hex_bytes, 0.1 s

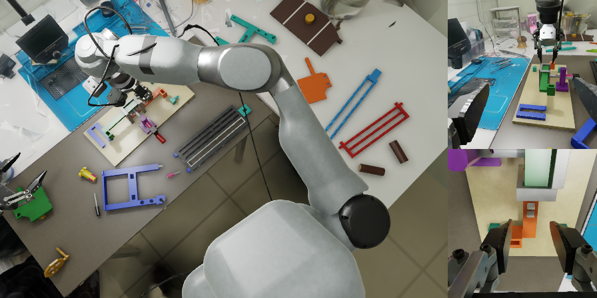R -235 988 445, 14 97 17, -73 -2 69, 40. L -480 860 198, 53 17 83, 85 0 -53, 79. Camera 1074, 0 96 26, 100 0 0

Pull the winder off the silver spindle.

7B97787C77617C46FF98D80080080080080080034B
